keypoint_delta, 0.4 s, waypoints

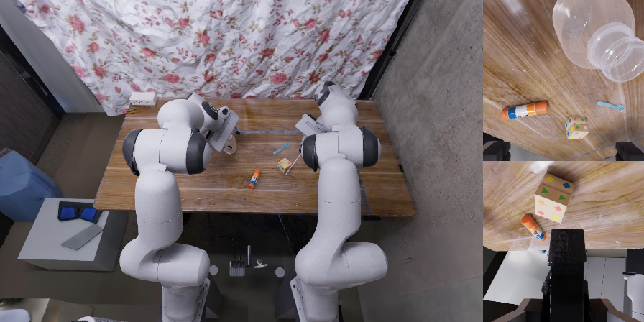R 283 958 715, -65 41 -64, 75 27 -60, 30. L -45 964 762, 64 75 -18, 44 -17 88, 76. Camera 1128, -1 83 56, 100 1 0

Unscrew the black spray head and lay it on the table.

R556534479481479523455465521 L565489479480523502460521502
